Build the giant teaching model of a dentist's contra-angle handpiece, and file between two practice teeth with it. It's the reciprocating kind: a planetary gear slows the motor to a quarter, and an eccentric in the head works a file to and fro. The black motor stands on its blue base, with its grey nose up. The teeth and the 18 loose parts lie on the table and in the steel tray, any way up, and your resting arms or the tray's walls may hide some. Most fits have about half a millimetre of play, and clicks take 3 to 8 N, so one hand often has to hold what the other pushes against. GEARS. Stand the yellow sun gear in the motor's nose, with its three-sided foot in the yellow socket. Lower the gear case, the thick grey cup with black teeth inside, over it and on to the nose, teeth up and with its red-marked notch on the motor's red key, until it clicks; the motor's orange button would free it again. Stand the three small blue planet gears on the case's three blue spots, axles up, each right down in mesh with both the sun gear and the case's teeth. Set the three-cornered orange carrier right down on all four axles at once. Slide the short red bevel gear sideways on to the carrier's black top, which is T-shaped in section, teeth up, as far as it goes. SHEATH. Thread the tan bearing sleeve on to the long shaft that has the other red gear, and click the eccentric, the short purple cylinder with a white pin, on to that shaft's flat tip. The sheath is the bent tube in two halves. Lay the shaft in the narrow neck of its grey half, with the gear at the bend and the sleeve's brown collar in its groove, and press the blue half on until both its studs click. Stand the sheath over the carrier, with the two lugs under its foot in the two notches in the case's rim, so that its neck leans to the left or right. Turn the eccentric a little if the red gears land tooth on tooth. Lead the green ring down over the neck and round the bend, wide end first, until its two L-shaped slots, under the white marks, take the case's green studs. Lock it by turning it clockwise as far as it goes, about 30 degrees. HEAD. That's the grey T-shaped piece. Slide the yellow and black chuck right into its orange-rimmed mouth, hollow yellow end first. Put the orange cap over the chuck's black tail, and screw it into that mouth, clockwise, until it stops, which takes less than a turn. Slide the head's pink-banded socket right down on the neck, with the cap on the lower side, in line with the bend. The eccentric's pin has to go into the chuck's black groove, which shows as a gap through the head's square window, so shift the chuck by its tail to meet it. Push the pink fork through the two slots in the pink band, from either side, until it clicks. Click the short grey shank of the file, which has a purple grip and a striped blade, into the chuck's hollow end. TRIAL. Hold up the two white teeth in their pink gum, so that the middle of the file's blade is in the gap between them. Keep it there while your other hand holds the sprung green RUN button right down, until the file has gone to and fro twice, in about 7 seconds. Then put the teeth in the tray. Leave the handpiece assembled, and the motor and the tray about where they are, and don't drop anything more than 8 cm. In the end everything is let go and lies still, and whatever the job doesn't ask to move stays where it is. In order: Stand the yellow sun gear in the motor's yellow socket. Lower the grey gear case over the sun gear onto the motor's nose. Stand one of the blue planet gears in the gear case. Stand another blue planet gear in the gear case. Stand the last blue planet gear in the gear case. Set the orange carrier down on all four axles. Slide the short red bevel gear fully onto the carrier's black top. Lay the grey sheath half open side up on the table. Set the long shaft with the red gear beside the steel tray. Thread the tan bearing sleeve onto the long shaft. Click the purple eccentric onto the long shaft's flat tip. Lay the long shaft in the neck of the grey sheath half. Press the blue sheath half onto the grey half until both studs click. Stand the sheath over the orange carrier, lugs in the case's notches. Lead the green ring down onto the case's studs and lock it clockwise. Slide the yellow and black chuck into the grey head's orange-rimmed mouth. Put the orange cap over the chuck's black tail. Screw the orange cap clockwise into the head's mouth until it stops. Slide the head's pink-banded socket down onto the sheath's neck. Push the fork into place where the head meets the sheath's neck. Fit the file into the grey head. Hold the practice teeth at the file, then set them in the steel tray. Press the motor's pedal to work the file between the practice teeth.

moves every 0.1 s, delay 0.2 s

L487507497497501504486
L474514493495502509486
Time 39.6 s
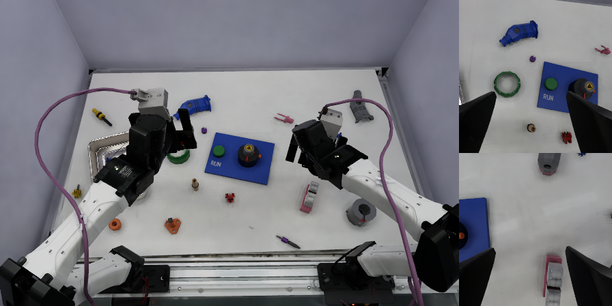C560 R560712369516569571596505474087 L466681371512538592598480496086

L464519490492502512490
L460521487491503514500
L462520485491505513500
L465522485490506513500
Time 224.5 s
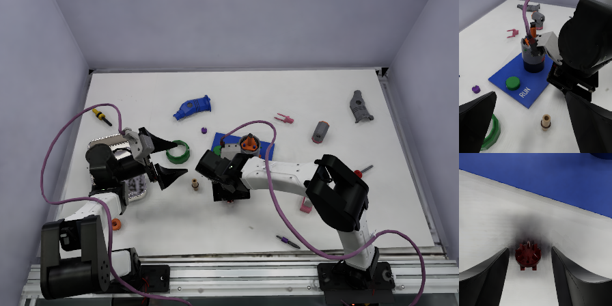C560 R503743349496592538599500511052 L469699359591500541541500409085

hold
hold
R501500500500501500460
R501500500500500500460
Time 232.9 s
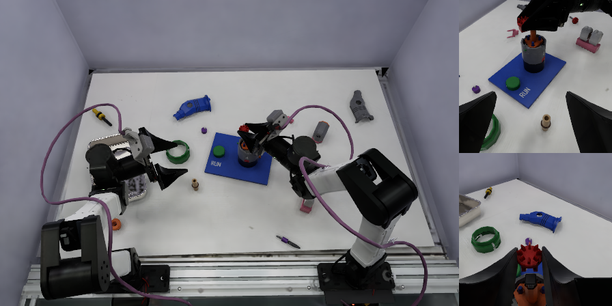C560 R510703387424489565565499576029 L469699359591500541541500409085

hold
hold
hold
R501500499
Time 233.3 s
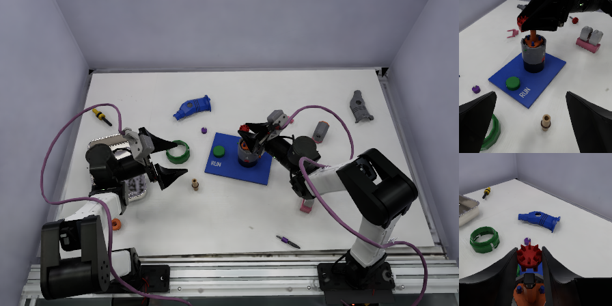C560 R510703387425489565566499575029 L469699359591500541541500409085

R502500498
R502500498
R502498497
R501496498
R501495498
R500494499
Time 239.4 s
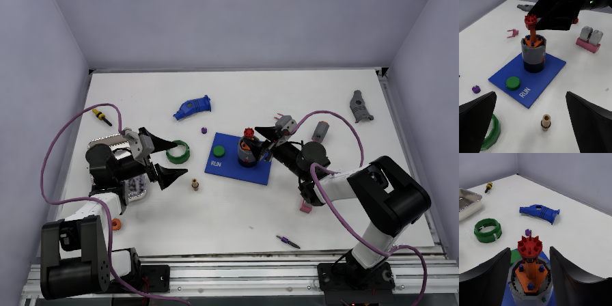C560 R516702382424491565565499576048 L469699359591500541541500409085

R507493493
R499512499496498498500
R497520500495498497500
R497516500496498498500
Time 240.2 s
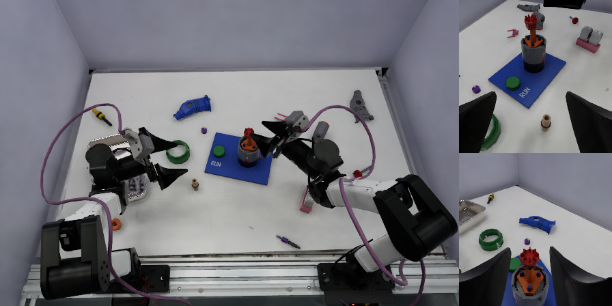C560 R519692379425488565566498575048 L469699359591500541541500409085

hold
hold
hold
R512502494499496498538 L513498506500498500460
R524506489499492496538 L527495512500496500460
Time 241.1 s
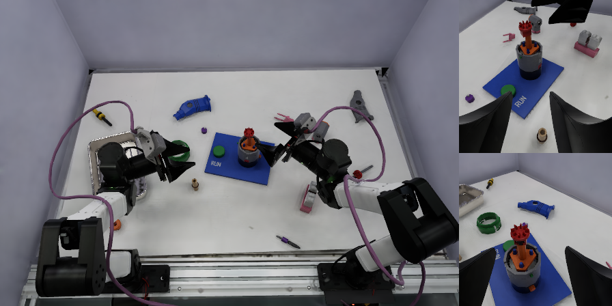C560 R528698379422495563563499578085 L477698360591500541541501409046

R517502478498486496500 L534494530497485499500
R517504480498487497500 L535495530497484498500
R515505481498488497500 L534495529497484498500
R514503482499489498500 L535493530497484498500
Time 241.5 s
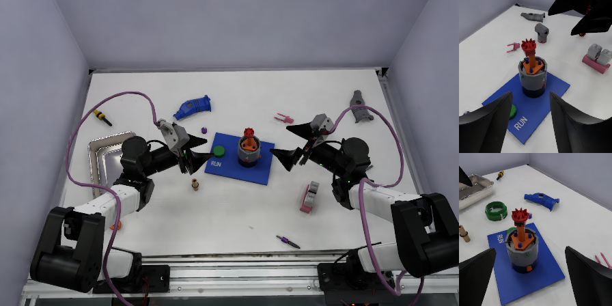C560 R536698375416498555555499584085 L490696366588500547547501412046

R513501482499490498500 L534490531497482497500
R511499484500491498500 L531490528498484497500
R506498488501494499500 L528493525497484497500
R501498491501495499500 L523494523497485498500
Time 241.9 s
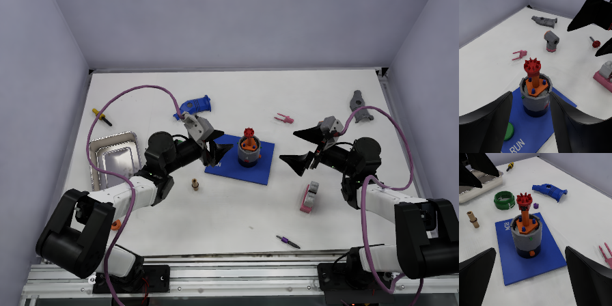C560 R542700371413501549549501587085 L502694373582501557557500418046

R499498493502497499500 L520493520498487498500
R499497496502498499500 L518493517498489497500
R499497497 L515495514498490497500
R499497498 L514496511498492497500
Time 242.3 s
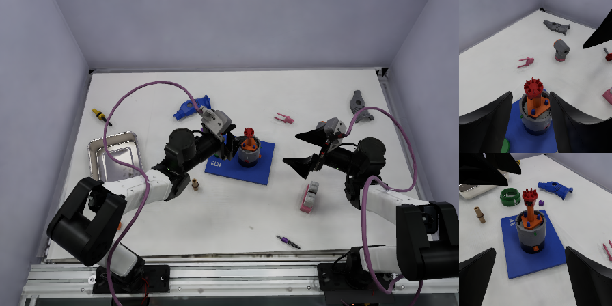C560 R543700369411502545545502589085 L510693378575501566566499425046

R500497498 L513495509499493498500
R500497499 L512494508499494497500
L512494507499495497500
L512495507499496497500
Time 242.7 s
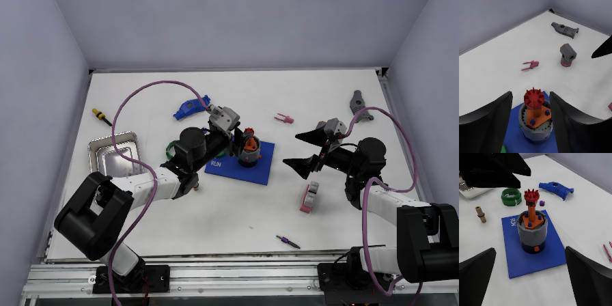C560 R543700369410501544544501590085 L513693381570502571571498430046

L512495506499496497500
L510495504499497497500
L508495502500498498500
L506495501
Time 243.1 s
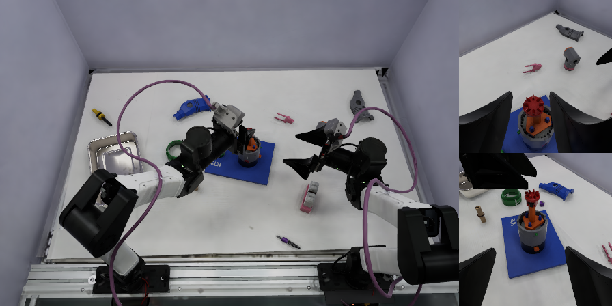C560 R543700369410501544544500590085 L515693382567502574574498433046

L506495501
L507495501
L507494501
L506495501
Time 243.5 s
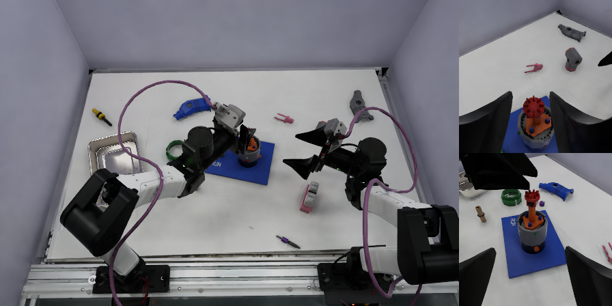C560 R543700369410501544544500590085 L515693383566502575575498434046

L504497500
hold
hold
hold
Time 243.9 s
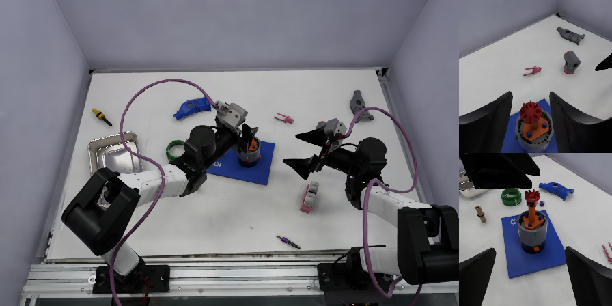C560 R543700369410501544544500590085 L517692383566501575575497434046

hold
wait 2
L499506501
L498512502
L498516502
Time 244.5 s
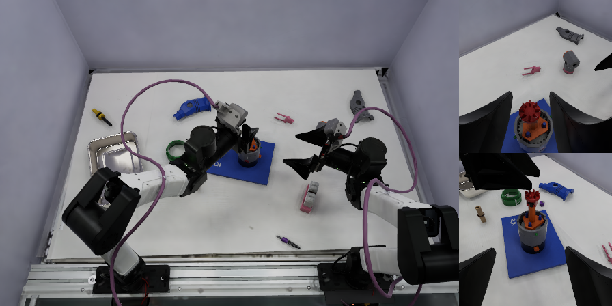C560 R543700369410501544544500590085 L517692383566501575575497434046

L497518500
L495518499
L494519498
L494521497
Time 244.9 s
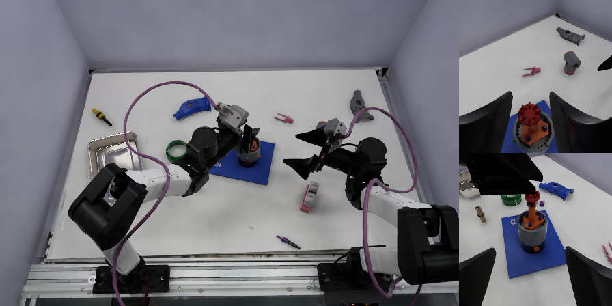C560 R543700369410501544544500590085 L518694384566500575575497434046

L493519497
L493518497
L493518497
L493518497
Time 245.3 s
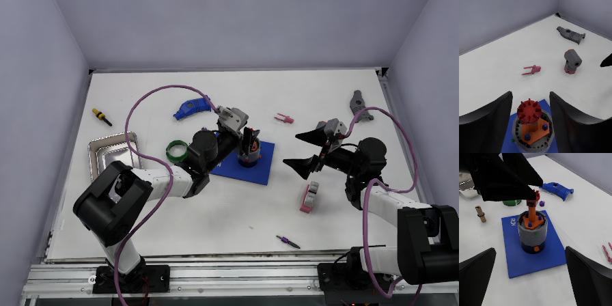C560 R543700369410501544544500590085 L518697384566499575575497434046

L493518497
L493516497
L493512497
L493513497
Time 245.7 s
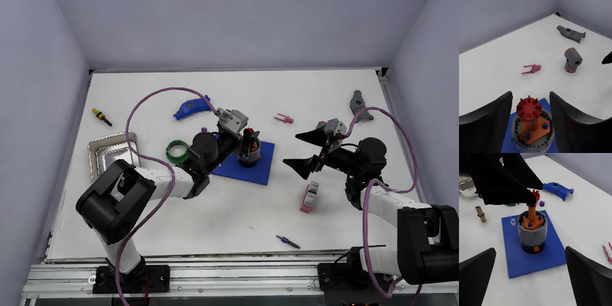C560 R543700369410501544544500590085 L518699384566499575575497434046

L493514497
L493514497497499502500
L494512498
L496507500
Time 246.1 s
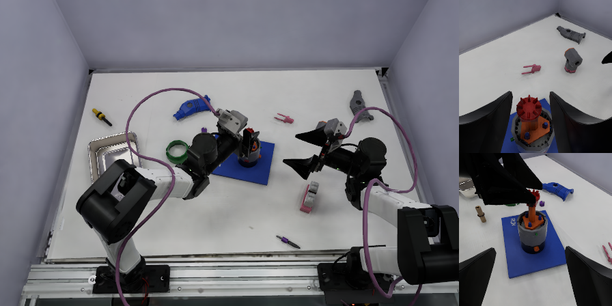C560 R543700369410502544544500590085 L518699384566499575575497434046

L497503500
L498502500
hold
hold
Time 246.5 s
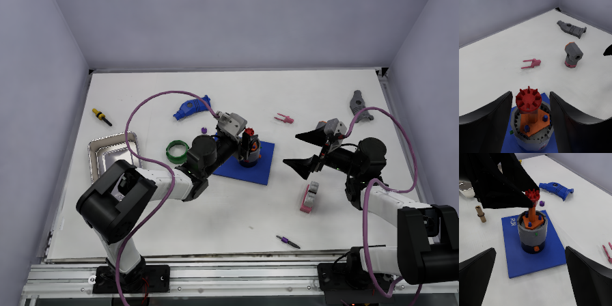C560 R543700369410502544544500590085 L517702383566501575575496434046

hold
L502499498
L504499496500501500500
L506499494
L506499494
L508499493
L509499492
L509499492
L506499494
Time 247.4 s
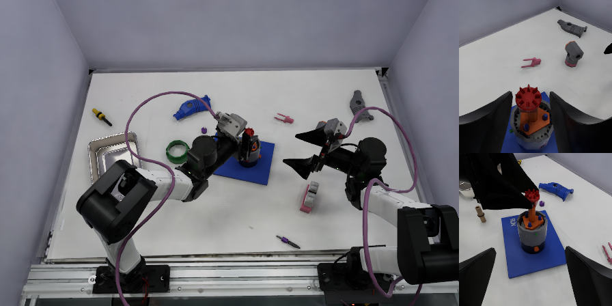C560 R543700369410501544544500590085 L517702383566501575575496434046

L503499497
L500499500
L498499502
L496500503
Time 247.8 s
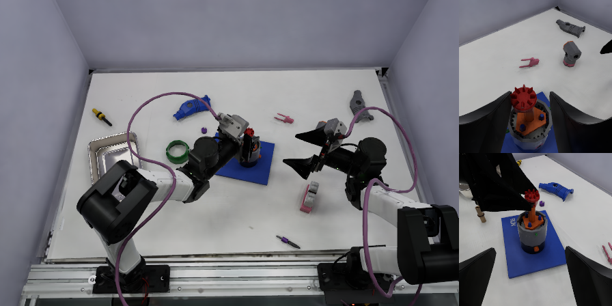C560 R543700369410501544544500590085 L518702382566501575575496434046

L497500502
hold
L502499498
L503499497
L502500498
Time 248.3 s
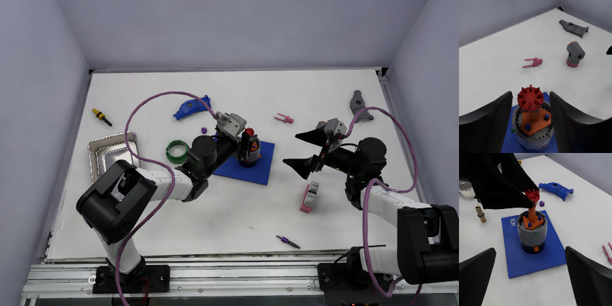C560 R543700369410501544544500590085 L517702383565501576576496435046

L502500499
L501499499
hold
L501488499
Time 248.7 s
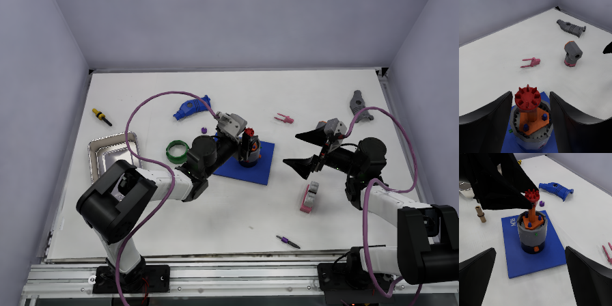C560 R543700369410501544544500590085 L517702383567501575575496434046

L501476498
L501465499
L501451501502499498500
L502456503503499497500
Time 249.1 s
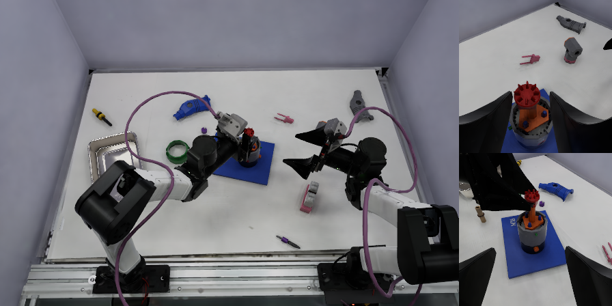C560 R543700369410501544544500590085 L517702382567504574574496433046

L502470502502499498500
L502486501
L502491502
L503487502
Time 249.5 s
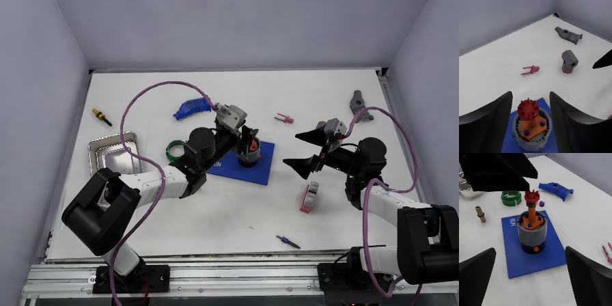C560 R543700369410501544544500590085 L517693382567502574574496433046

L503485502502499498500
L503485502503499498500
L502487501502499498500
L501491500
